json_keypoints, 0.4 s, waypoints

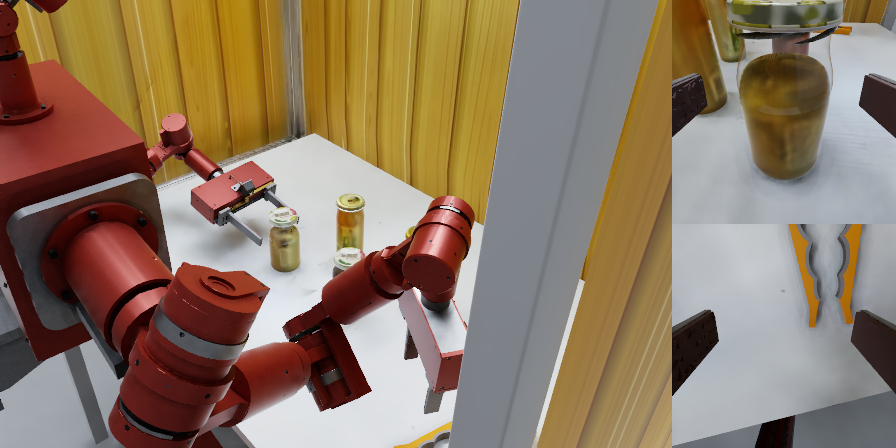R 338 -342 137, 8 12 -99, -41 -90 -14, 81. L 416 156 81, 17 -95 -25, -98 -18 -1, 94. Camera -122 -747 815, 50 65 -57, 79 -61 0
{"right": {"points": [327.8, -356.4, 255.2, 358.3, -296.5, 143.7, 317.1, -387.7, 129.3]}, "left": {"points": [395.4, 270.2, 110.9, 360.1, 145.7, 81.1, 472.2, 165.8, 81.8]}}

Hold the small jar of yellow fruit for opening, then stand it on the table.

{"right": {"points": [333.6, -333.6, 258.3, 361.3, -263.9, 151.9, 335.3, -359.0, 130.6]}, "left": {"points": [399.8, 244.2, 100.1, 364.5, 119.6, 70.4, 476.6, 139.7, 71.1]}}
